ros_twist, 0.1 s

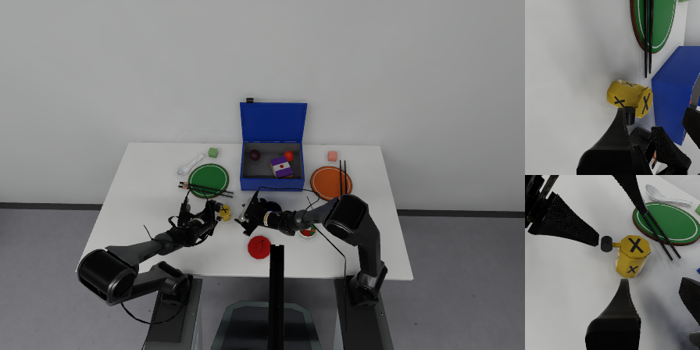R 249 103 64, 40 75 -53, 90 -42 10, 56. L 238 192 88, 67 -28 -69, 62 -30 73, 65. Camera -194 15 988, 55 1 -83, 1 -100 -1

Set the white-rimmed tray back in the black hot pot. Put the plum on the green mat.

right_twist: {linear: {x: -0.010, y: -0.261, z: 0.095}, angular: {x: -0.88, y: -0.13, z: 0.11}}
right_gripper: {position: 0.056}
left_twist: {linear: {x: 0.042, y: -0.046, z: 0.079}, angular: {x: 0.11, y: -0.11, z: -0.36}}
left_gripper: {position: 0.065}
